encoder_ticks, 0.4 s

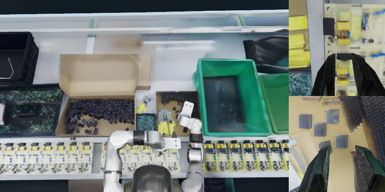R joints -52 -22 -7 24 89 71 -79, 363 -189 41, 39 -15 -91, -35 -94 1, 32. L joints -101 19 -76 -2 -98 73 8, 196 -77 81, 1 -28 -96, -100 0 -1, 21. Camera 78 21 1006, 39 0 -92, -1 -100 -1
1457,1793,1972,2322,3059,2852,1150,32,894,2264,1178,2025,931,2878,2140,21

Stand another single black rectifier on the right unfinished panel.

1457,1793,1972,2322,3059,2852,1150,32,903,2266,1171,2023,949,2871,2133,10
